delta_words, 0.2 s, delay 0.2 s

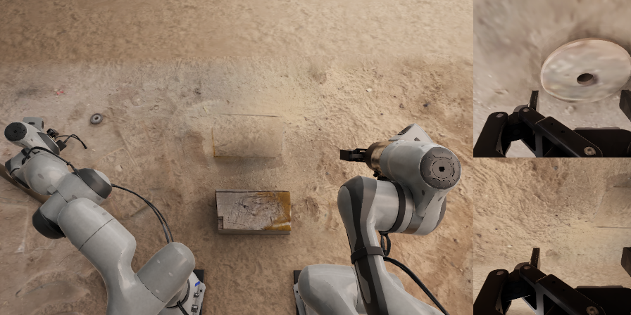R 328 757 346, 1 87 48, -100 0 3, 87. L -896 1157 591, -34 89 30, -66 0 -75, 88. Camera 1162, -3 91 41, 100 3 0

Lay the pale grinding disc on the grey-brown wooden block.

R open 1 L right 9 down 2 near 9 tipaway 0 close 1
